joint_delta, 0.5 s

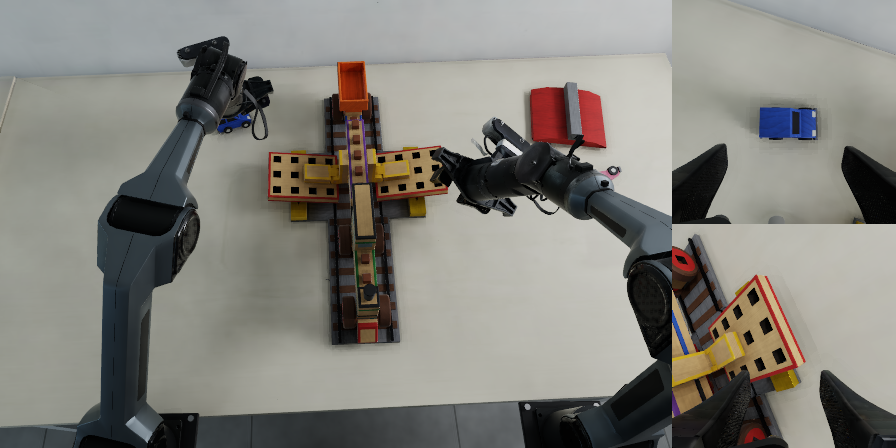R joints 10 105 -60 37 28 10, 399 -173 80, 40 34 -85, -40 -77 -50, 58. L joints -13 141 -127 15 60 -38, 572 219 89, 43 16 -89, 32 -95 -1, 95. Camera -25 34 827, 43 -1 -90, -3 -100 0

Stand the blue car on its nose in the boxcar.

R500500500500500500501 L498532491526460469501
